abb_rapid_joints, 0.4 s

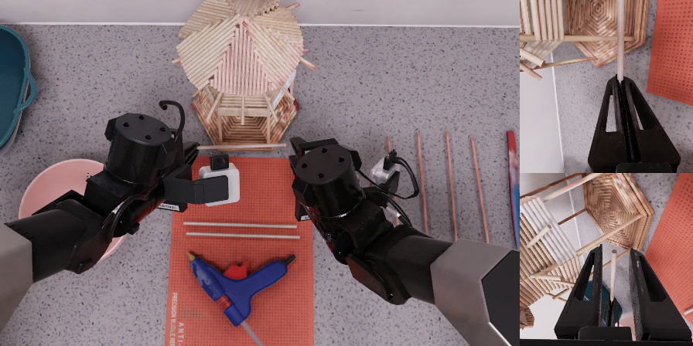R joints 39 117 -59 -26 -18 111, 413 -54 99, 74 27 -62, -64 0 -76, 20. L joints -31 115 -61 -16 3 69, 420 86 90, 61 -36 -70, -76 -3 -65, 3. Camera 149 7 857, 30 -2 -95, 0 -100 2
T_ROB_R: MoveAbsJ [39.2,117.0,-59.3,-26.3,-17.8,111.4], vmax, fine, tool0;
T_ROB_R: g_MoveTo 20.0;
T_ROB_L: MoveAbsJ [-31.2,115.4,-61.4,-16.1,3.4,68.7], vmax, fine, tool0;
T_ROB_L: g_MoveTo 3.4;

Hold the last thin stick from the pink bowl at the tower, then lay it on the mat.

T_ROB_R: g_MoveTo 20.4;
T_ROB_L: MoveAbsJ [-32.7,118.7,-60.0,-24.4,5.2,71.2], vmax, fine, tool0;
T_ROB_L: g_MoveTo 0.0;
